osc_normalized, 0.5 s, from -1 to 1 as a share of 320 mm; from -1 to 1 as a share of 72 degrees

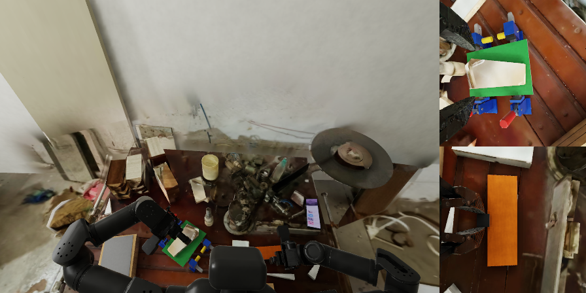R 266 -236 28, 19 3 -98, 13 -99 0, 26. L 319 237 136, 19 -15 -97, 59 81 -1, 84. Camera -92 34 1226, 68 4 -74, 7 -100 1

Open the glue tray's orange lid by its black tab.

[0.045, 0.005, 0.123, 0.000, -0.005, -0.002, 0.67, 0.000, 0.000, 0.000, 0.000, 0.000, 0.000, -0.78]
